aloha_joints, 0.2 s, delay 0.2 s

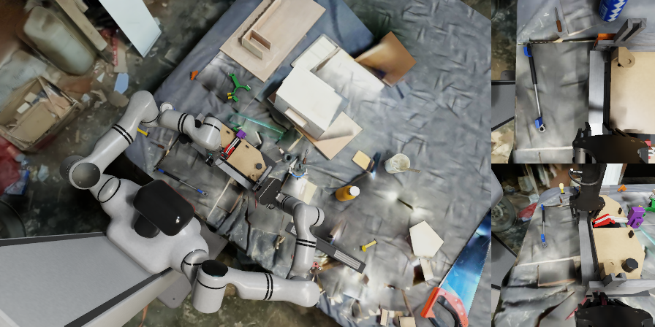R joints 32 70 -113 -86 -80 -76 111, 307 -172 72, -1 52 -85, 100 1 -1, 10. L joints -78 -100 122 75 104 99 16, 289 34 77, -9 -3 -100, 100 4 -9, 27. Camera 179 -200 1321, 14 11 -98, 63 -78 0
[-1.355, -1.741, 2.135, 1.306, 1.809, 1.722, 0.288, 0.42, 0.550, 1.227, -1.977, -1.493, -1.397, -1.319, 1.944, 0.16]

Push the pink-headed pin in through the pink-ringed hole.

[-1.355, -1.741, 2.135, 1.306, 1.809, 1.722, 0.288, 0.00, 0.557, 1.236, -1.982, -1.511, -1.408, -1.311, 1.970, 0.00]
